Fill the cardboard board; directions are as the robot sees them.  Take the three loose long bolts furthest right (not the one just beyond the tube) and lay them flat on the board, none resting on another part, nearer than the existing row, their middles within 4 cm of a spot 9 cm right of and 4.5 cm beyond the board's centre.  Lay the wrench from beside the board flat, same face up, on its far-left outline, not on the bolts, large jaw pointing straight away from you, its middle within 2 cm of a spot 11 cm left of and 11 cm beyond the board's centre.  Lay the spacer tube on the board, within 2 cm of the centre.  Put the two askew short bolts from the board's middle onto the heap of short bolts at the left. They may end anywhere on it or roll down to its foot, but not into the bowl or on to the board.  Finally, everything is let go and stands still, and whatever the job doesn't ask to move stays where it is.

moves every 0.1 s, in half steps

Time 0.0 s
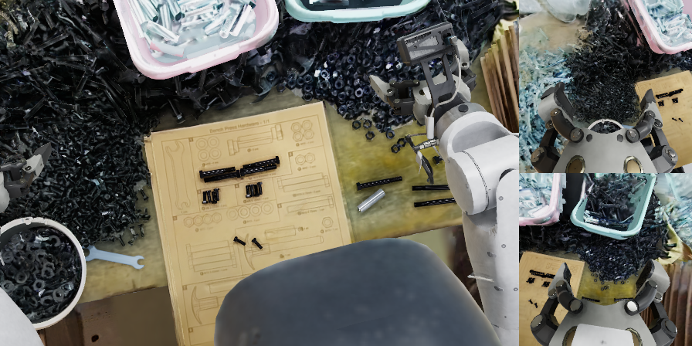C581 R555754335474560576594500533122e589750215 L409750307508558581600492496121e447746192

L511506496497506504460
L522512491497514508460
L539522484494524513460
L550528480491530517460
L554530479491532517460e453486456
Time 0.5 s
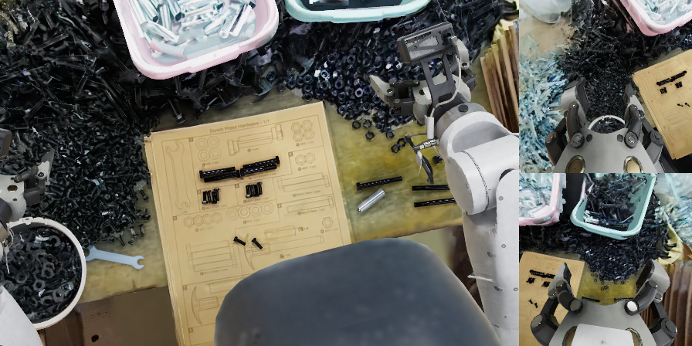C581 R555754335474560576594500533122e589750215 L416754304514563577598500481063e445746189

L554530479491532517460e441480454
L555534477489534518475
L557530477489534518488
L554528479489532518500e447476479
L554530479491534519500e435470479
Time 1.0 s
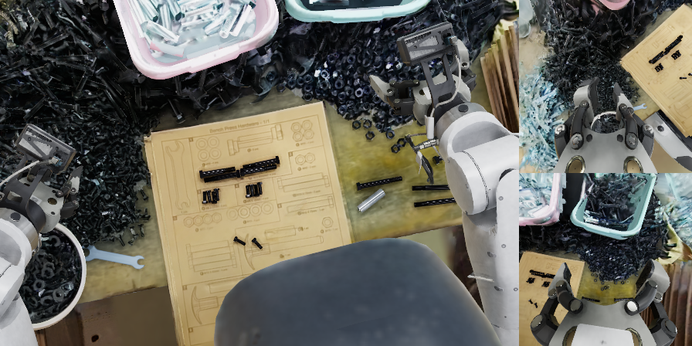C581 R555754335474560576594500533122e589750215 L431761299524572565588512454023e432741181

L555532475491534519500
L555532475489534518500
L554530479489534518500e444472505
L552528480491532519500e436466510
L553530476491534519500
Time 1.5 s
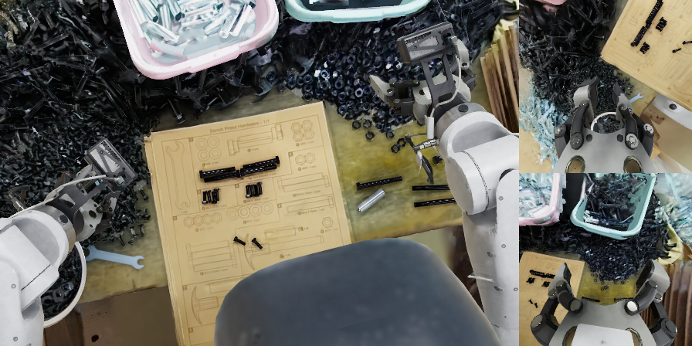C581 R555754335474560576594500533122e589750215 L445770293529582550567520429023e419735181

L556528479491534517500
L554528481491534519500e458476534
L552528480491534519500e453472539
L548530478491534519500
L552530478491534519500
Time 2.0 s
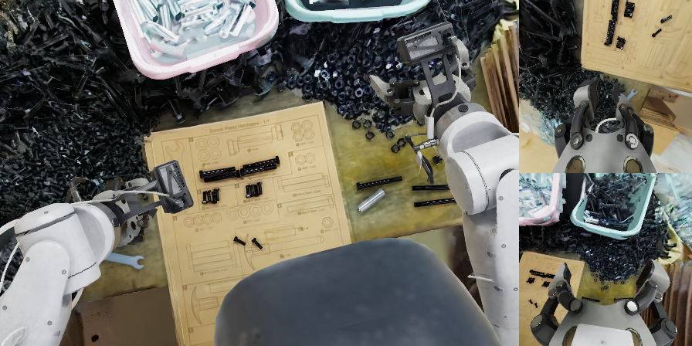C581 R555754335474560576594500533122e589750215 L459778287528590534539522411023e412731189

L554530481491532517500e485490552
L556528481491532517500e482486560
L550530480491534519500
L554528481491534517500
L556528479489532516500e508498564
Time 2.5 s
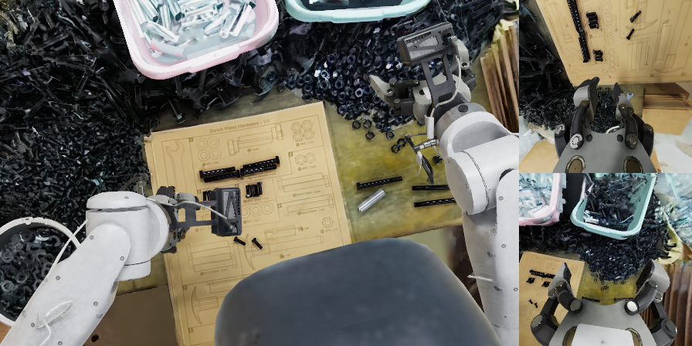C581 R555754335474560576594500533122e589750215 L474787280519596518505517402023e413731203

L554528479489532516500e507490570
L550530482491534519500
L552530482491534517500
L534518489494520509500e508488548
L526518490496516510500e502482549
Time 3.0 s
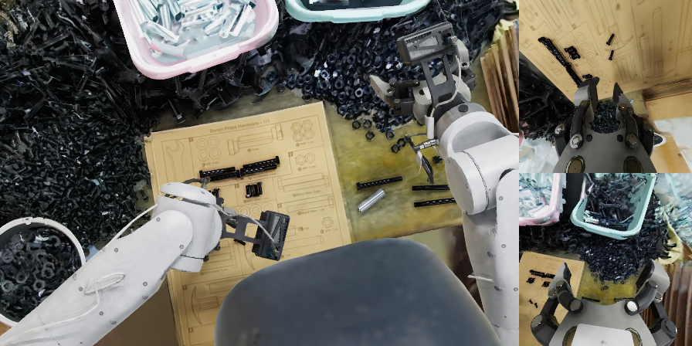C581 R555754335474560576594500533122e589750215 L485794275510599507480509402023e416730218

L522522491496522513500
L531522487494522511500
L517512495497512506500
L511514496497508504500e498476538
L509516495497510506500e496470546
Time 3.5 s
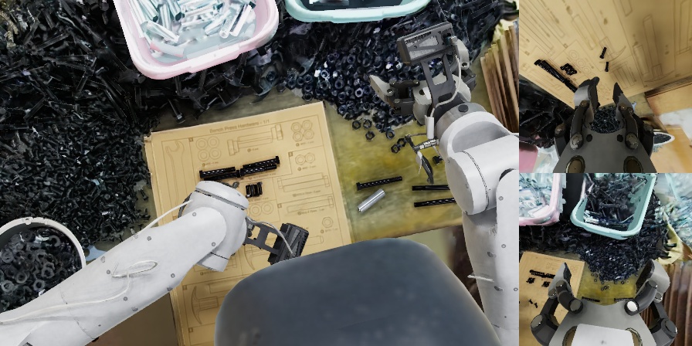C581 R555754335474560576594500533122e589750215 L490798272504600503467504406023e419727226

L502516500499512508500
L506514499497510506500
L509512497497508506500e505480531
L509512497497506504500e502474537
L504510499499508504500
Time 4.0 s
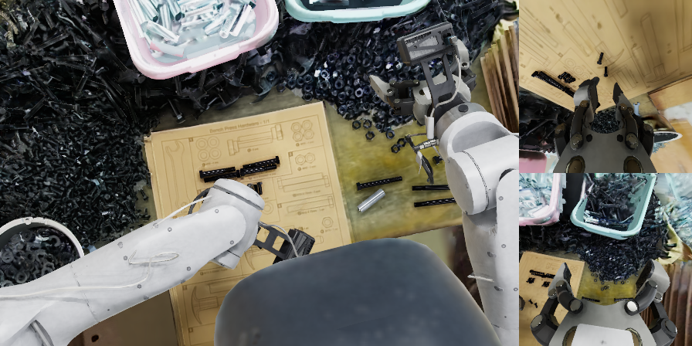C581 R555754335474560576594500533122e589750215 L492802272499600500460500409023e420723234

L502510498499506504500
L502506498e503486519
Le499484518
hold
hold
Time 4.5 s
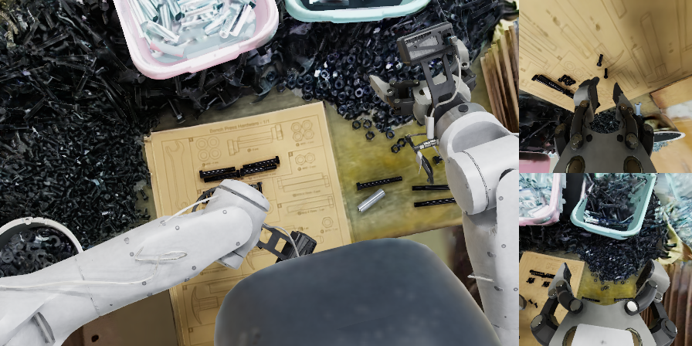C581 R555754335474560576594500533122e589750215 L492803271498600500457500410023e421721237

hold
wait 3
L498518500500504500500
L496536501500506500500
L498540498e508494513
L503532496e508484524
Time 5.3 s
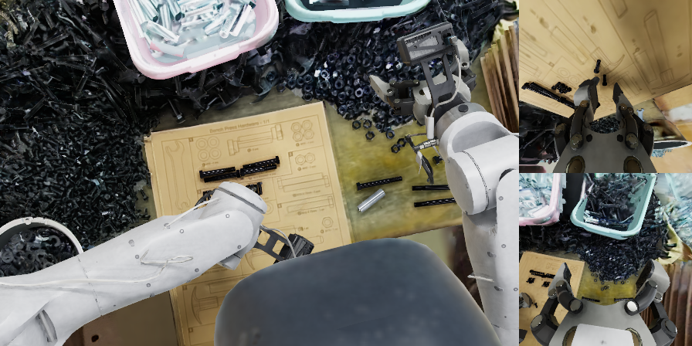C581 R555754335474560576594500533122e589750215 L492809271499600500456499410023e422721237

L498520502
L498514502
L502508500e505482521
L502506498e503474529
L500502502500502502478
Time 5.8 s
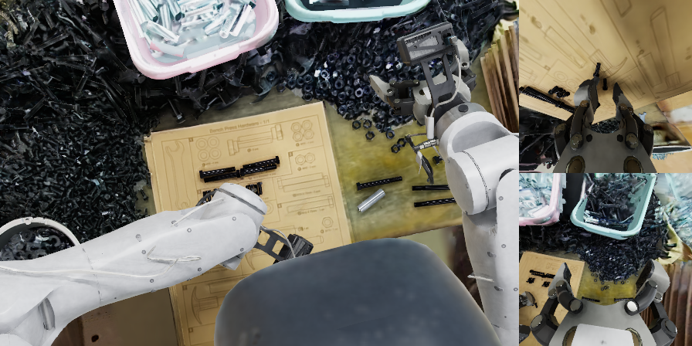C581 R555754335474560576594500533122e589750215 L492812271499600500456499410017e422717242

L498502502500502502478
L500500500500502502489
L500500498500500500493
L500500498500500500493
L500500500500500500493
L502492498
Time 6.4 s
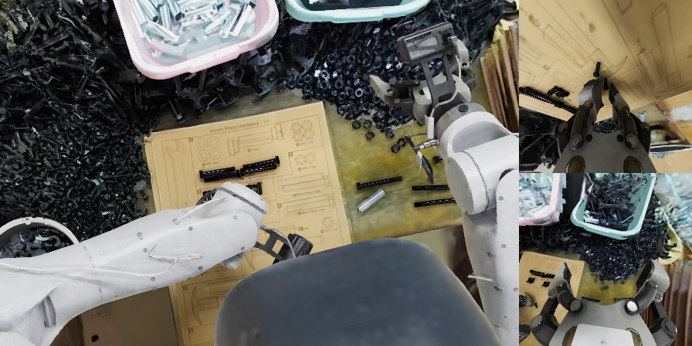C581 R555754335474560576594500533122e589750215 L491812271498600500456499410008e422716243

L502484498
L502468500
L499458504e488458524
L501472504e494464523
L497488506
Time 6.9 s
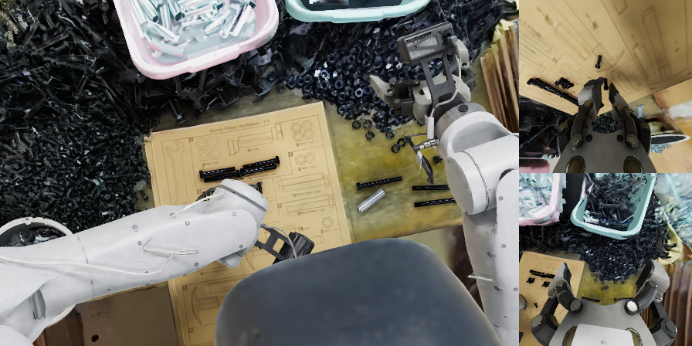C581 R555754335474560576594500533122e589750215 L491806272498600500456499410008e421711245

hold
hold
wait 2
L483488505
L466474511
L446478519
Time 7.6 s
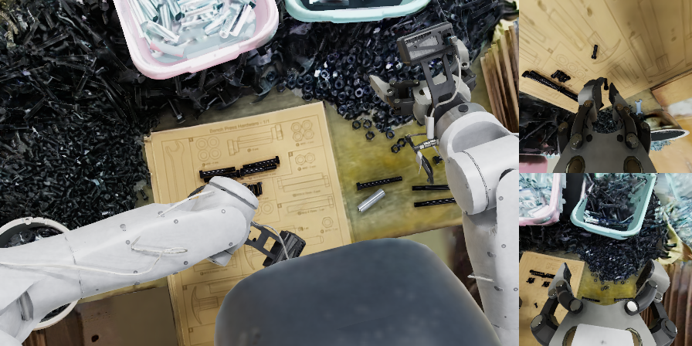C581 R555754335474560576594500533122e589750215 L488803272497600499455498410008e418709245

L437486524e462454496
L427492526e462450496
L448494520
L448498518
L440500518e475464494
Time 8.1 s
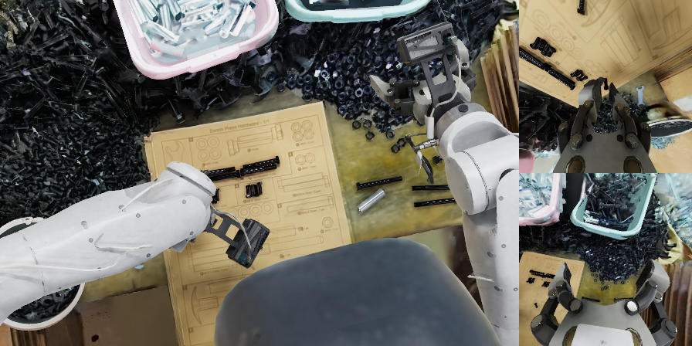C581 R555754335474560576594500533122e589750215 L473801277499600499455499411008e410700242

L423500526e473456493
L444498519
L446500517
L440500518
L423500526e483460495
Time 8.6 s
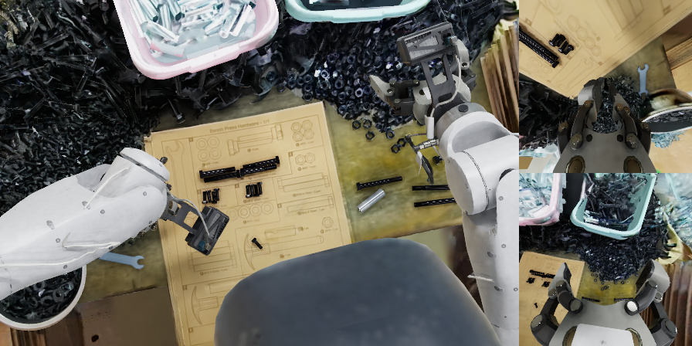C581 R555754335474560576594500533122e589750215 L459801281498600500455499411008e405694240

L446500517e494458509
L444498519
L436500522
L427502522
L447502516e499470506
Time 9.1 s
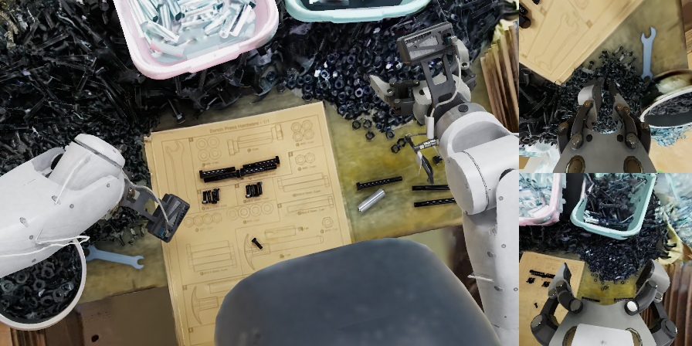C581 R555754335474560576594500533122e589750215 L443802286499600500455499410008e402687239

L460508512e508470515
L461510514
L464512512
L474512510
L481510507e512486514
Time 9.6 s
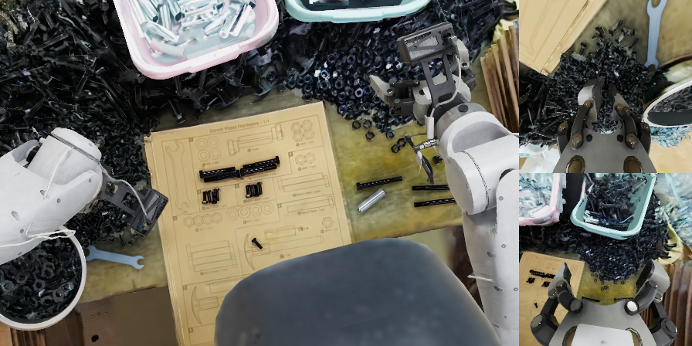C581 R555754335474560576594500533122e589750215 L436804289498600500456499410008e403684241

L485508504e514482516
L483504505
L485506506
L487506506
L487506504
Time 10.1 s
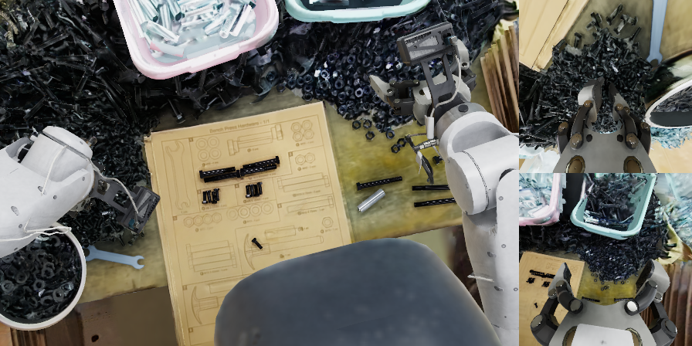C581 R555754335474560576594500533122e589750215 L432805290498600500456499410008e404682243

L491506503e510488512
L496504501500502500515e510488512
L496498501500502502515
L497498504502500502512
hold
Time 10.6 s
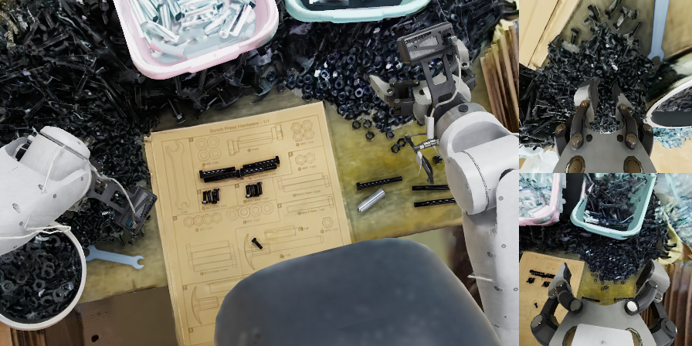C581 R555754335474560576594500533122e589750215 L431806290497600500455499411021e406680245

hold
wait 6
L509484497
L515466494
L540472490500504498500
L559488485500508498500
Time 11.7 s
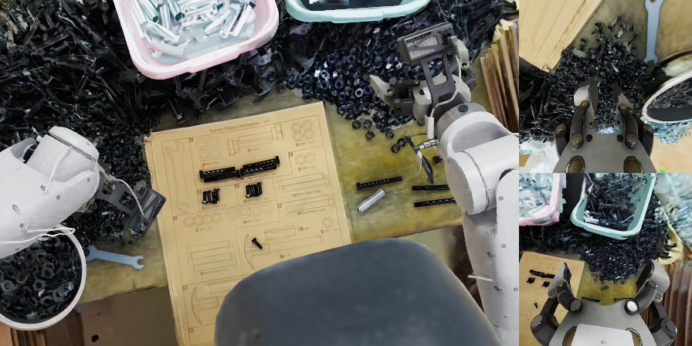C581 R555754335474560576594500533122e589750215 L437802289497600501454499411021e405678244

L573498478498510500500e523492522
L547500485498506500500e521488522
L543498487500508500500
L552500482500508500500
L573500478500510500500
